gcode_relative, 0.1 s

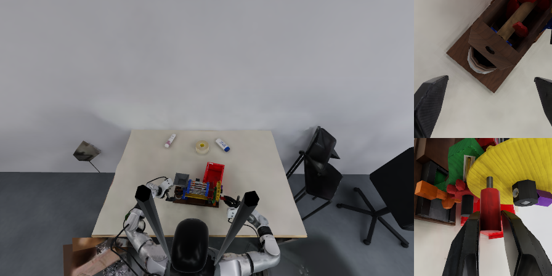R 322 -138 117, 59 77 -25, 51 -11 86, 16. L 347 176 80, 24 -52 -82, -80 -58 13, 81. Camera -49 -47 1061, 65 3 -76, 6 -100 1

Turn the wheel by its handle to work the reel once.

T1 G91 G1 X-1.3 Y-0.3 Z5.2 A0.0 B0.0 C0.0 S0.0
T2 G91 G1 X0.0 Y0.0 Z0.0 A0.0 B0.0 C0.0 S82.6
